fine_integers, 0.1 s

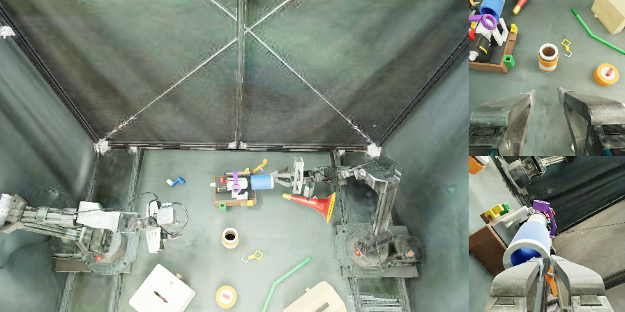R 251 -134 125, -7 100 0, 50 4 86, 8. L 18 186 227, 9 -68 -73, -98 -17 4, 24. Camera -229 12 1245, 45 0 -89, 2 -100 1
25056,-13377,12462,-4422,-19170,-18799,810,1771,18610,22661,19502,-16167,7355,2449

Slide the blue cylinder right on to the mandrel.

24920,-12697,12458,-4423,-19170,-18774,0,1600,18946,22776,19778,-16605,7039,2498
